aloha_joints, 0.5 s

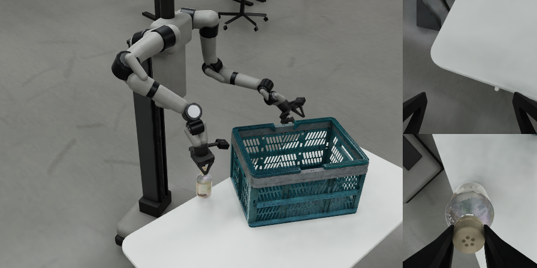R joints -25 89 -43 -117 28 42 -37, 387 -382 155, 7 10 -99, 77 -63 0, 29. L joints 6 14 -1 -97 0 41 0, 589 269 59, 73 11 -67, -3 -98 -19, 89. Torso joints 720. Base. Camera 978 -1603 1250, -36 74 -56, 90 44 0
[0.099, 0.244, -0.014, -1.697, 0.002, 0.711, -0.007, 0.99, -0.429, 1.546, -0.746, -2.041, 0.483, 0.727, -0.647, 0.33, 0.720, 0.000, 0.000, 0.000]

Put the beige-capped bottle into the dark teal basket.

[0.099, 0.244, -0.014, -1.697, 0.002, 0.711, -0.007, 0.99, -0.619, 1.721, -0.723, -2.182, 0.586, 0.816, -0.793, 0.00, 0.720, 0.000, 0.000, 0.000]
